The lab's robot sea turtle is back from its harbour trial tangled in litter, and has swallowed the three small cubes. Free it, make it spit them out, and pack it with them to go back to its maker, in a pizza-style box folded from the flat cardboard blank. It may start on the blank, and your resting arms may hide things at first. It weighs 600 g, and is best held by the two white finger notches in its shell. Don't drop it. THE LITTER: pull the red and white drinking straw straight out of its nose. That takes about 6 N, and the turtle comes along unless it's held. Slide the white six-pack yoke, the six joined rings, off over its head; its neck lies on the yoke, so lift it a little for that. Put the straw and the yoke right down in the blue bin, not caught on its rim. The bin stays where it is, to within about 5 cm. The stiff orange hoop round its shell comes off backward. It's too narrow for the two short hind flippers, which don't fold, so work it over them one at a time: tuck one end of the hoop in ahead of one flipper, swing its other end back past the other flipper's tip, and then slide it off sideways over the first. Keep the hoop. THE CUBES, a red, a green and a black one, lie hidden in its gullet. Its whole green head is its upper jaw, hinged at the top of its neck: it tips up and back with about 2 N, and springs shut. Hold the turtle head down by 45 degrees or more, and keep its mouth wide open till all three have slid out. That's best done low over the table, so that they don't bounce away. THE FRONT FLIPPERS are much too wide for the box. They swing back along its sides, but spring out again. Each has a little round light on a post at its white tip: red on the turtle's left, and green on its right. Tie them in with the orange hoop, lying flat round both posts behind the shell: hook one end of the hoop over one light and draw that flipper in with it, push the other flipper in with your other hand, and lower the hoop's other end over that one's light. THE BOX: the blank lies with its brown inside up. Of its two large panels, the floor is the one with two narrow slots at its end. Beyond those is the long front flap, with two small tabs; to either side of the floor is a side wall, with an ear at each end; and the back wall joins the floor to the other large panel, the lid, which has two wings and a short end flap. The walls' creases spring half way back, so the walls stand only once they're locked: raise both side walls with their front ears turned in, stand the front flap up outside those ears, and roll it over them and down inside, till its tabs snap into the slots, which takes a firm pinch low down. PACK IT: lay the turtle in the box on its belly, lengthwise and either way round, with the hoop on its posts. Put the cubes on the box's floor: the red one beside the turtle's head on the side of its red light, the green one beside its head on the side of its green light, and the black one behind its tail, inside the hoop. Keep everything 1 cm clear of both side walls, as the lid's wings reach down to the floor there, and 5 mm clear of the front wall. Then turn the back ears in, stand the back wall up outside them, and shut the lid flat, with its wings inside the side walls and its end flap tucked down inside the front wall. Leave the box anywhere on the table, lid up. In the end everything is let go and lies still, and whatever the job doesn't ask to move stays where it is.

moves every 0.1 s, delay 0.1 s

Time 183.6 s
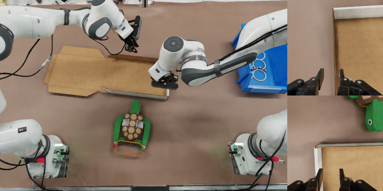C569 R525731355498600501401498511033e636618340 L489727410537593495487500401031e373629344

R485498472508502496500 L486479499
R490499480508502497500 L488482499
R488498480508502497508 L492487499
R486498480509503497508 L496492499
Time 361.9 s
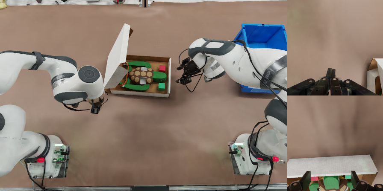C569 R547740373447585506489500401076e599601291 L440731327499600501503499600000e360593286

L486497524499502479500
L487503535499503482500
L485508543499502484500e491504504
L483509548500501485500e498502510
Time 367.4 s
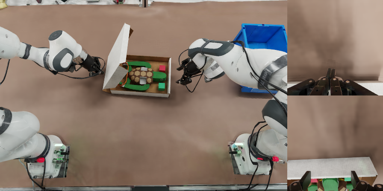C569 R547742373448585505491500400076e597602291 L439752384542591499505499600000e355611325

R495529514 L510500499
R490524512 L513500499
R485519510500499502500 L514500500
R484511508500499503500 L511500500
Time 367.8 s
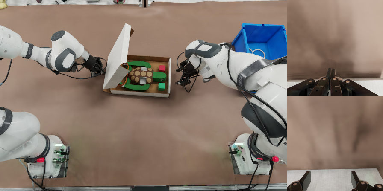C569 R547750375450586503493500400076e588608293 L442752383542591498507499600000e357611326

R483508507500499504500 L514500500
R484505507500500504500 L515499500499497499500
R484504506500501504500 L514499501499497499500e500505506
R487502506500501504500 L513499501499496499500
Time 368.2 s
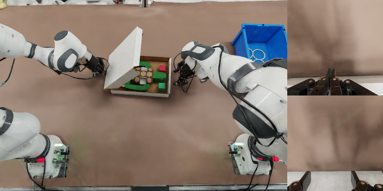C569 R544753376450587503495500400076e585612293 L445752383541591497508499600000e359612327

R490501505500501504500 L511499501500497500500
R493500505500501504500 L510499501
R494499505500501504500 L509499501e498504504
R494499505499501504500 L508499501e497505504
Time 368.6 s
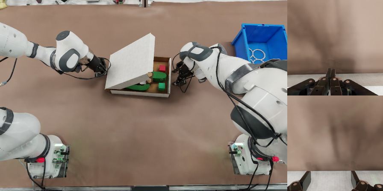C569 R543754376450587503495501400076e584613293 L447752383542591497507500600000e359612328

R494499505499501504500 L508499502
R493499505499501504500 L508499502
R493499504500501504500 L509498501
R493499504500501504500 L507498501
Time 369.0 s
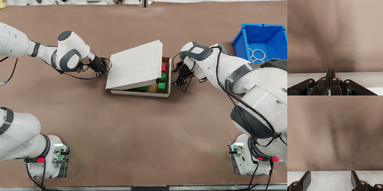C569 R543754376450587503495501400076e584613293 L449752383542591497507500600000e359613329

R493499504500501504500 L505498501
R493499504500501504500 L504498502
R493499504500501504500 L503499502
R495500503499500503500 L502499502
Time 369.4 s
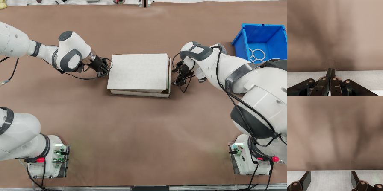C569 R542754377449586504494501400076e584613293 L450752383542591497507500600000e359613329

R497500503 L502499501
R499500502
hold
hold
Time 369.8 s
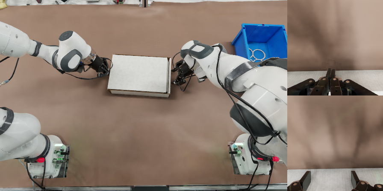C569 R542754378447585503494500400076e584613294 L450752383542591497507500600000e359614329

hold
hold
hold
hold
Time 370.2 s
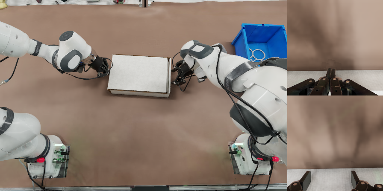C569 R542754377447585503494500400076e584613294 L450752383541591498506500600000e359614329

hold
R498500501 L500496501
R496500501 L500494501
R494500501 L500491501
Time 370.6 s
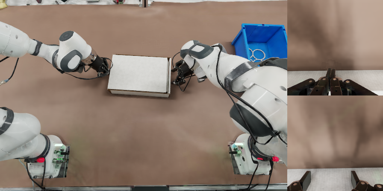C569 R541754377447585503495500400076e583613294 L450752383541591498505499600000e359614329

R493500501 L500489501
R494500501 L502491500
R494500501 L504493498e496500498
R494499501 L506495497e498501500
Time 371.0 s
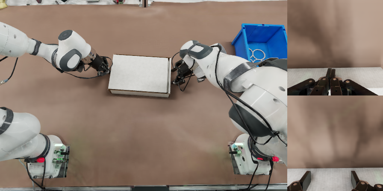C569 R541754378447585503495500400076e583614294 L451750384542591499505498600000e358613329

R493499500 L508496497
R493498500 L511497496
R493498500 L513497496
R493498500 L516497496
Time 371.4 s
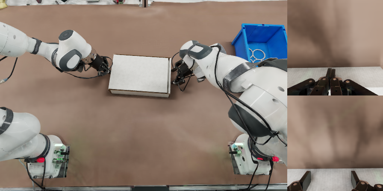C569 R541754378448585503495500400076e583614294 L451750384541591500504498600000e358613329

R493498500 L519497496
R493498500 L518497496
R493498500 L517497496e501506506
R493498500 L516497496e500505506
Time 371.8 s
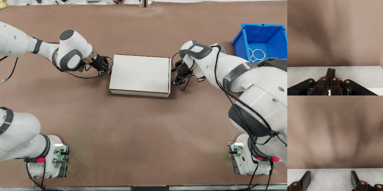C569 R541754378448585503495500400076e583614294 L452750384541591500504498600000e359613329

R493498500 L515498496
R494498500 L515498496498501498500
R494498500 L514498496498501498500
R493498500 L514498496498501498500
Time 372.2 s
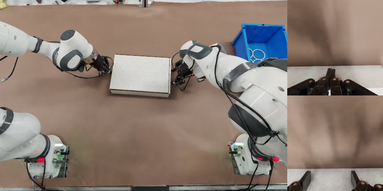C569 R541754378448585503495500400076e583614294 L452750384540592500504498600000e358614329

R493498500 L514498496498501498500
R493498500 L514498496498501498500
R494498500 L514498496498501498500
R494498500 L514498496498501498500
R494498500 L514498496498501498500
R493498500 L514498496498501498500
R493498500 L514498496498502498500
R493498500 L514498496498502498500
R494498500 L513498496498502498500
R494498500 L513498496498502498500
R494498500 L513497496
R501495500 L506494497
R508492499 L498491497
R516483498 L490483498498501498514
R524474498 L482476498499502499510
R530461496 L475467496499502500531
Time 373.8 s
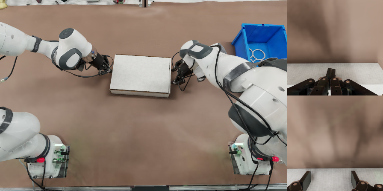C569 R542753379448585503495501400076e584613294 L452747385542591500503498600006e356613328

R533451490 L471462493498503501520
R533445484 L468458490498503502540
R532443480498502501500 L467458488498503503530
R530445477497502502500e593450494 L467459486498503504540
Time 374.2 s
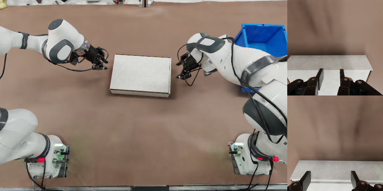C569 R549741383449586505495503400076e593606293 L447733388545589501502498600038e347611320

R529448475496501503500e625453512 L467462484498503505530
R522467474495500503500 L475478482498504505521
R512483475495500505500 L482495481497504505509
R506493477496500505500 L490508480497504504500
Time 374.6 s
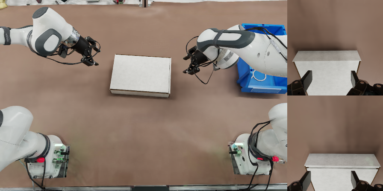C569 R555726381449586506494503400076e616594294 L439718389545589503502496600074e340607309

R508502482497500502500 L495513479496504504500
R509507485 L496513480496504504500
R509509487 L496512482497504504500
R509509488 L495511483497503504500
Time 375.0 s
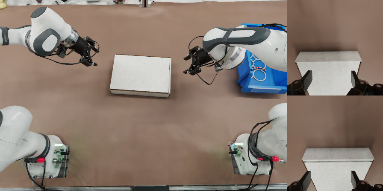C569 R555724380446584505493501400076e624592296 L439719388545589502502496600074e340606308

R509509488 L495511484497503504500
R509509488 L495511484497503504500
R509509488 L495511484497503504500
R509509488 L495511484497503504500
R509509488 L495511484497503504500
R507507490 L494510486497503504500
R503503492 L495507491498502503500
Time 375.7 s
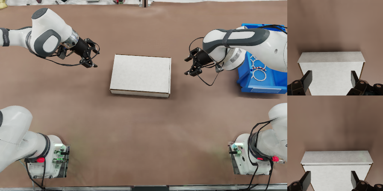C569 R556726378447585504493501400076e625592296 L439720386544590500504498600074e341605308

R500499495 L496503496
R499497497 L498501499
R498497498
R498497498e504499500
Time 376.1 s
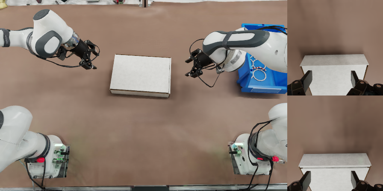C569 R557727377448585504494500400076e625592296 L438721384541591499505498600074e344604307

R499498498
R499498498
R499498498
R499498498
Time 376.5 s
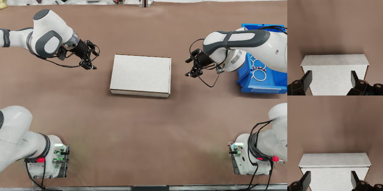C569 R557727377448585504494500400076e625592296 L438721384542591499506499600074e344604307

R499498498
R499498498
R499498499
R499498499
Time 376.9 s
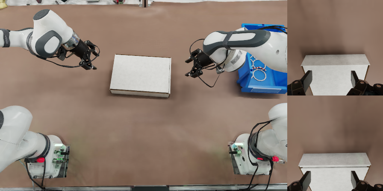C569 R557726377448585504494500400076e626592296 L438722384542591498506499600074e344604307

hold
hold
hold
hold
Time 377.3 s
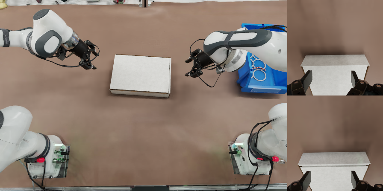C569 R557726377447585503494500400076e627592297 L438721384542591498505499600074e344604307

hold
hold
hold
hold
